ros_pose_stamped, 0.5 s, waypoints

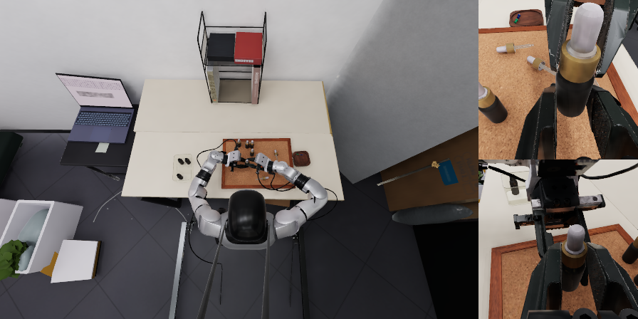R 303 -4 145, 29 90 -32, 96 -29 5, 19. L 304 -1 106, -7 -92 -38, -100 7 1, 22. Camera -28 23 1045, 36 2 -93, 1 -100 -1
right_pose: {position: {x: 0.3028, y: -0.0036, z: 0.1453}, orientation: {x: -0.642, y: -0.496, z: -0.482, w: 0.331}}
right_gripper: {position: 0.0188}
left_pose: {position: {x: 0.3042, y: -0.0010, z: 0.1059}, orientation: {x: 0.568, y: -0.606, z: 0.377, w: 0.411}}
left_gripper: {position: 0.0216}

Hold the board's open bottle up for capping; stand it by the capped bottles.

right_pose: {position: {x: 0.3008, y: -0.0036, z: 0.1453}, orientation: {x: -0.734, y: -0.341, z: -0.542, w: 0.224}}
right_gripper: {position: 0.0000}
left_pose: {position: {x: 0.3042, y: -0.0010, z: 0.1079}, orientation: {x: 0.566, y: -0.604, z: 0.381, w: 0.412}}
left_gripper: {position: 0.0000}
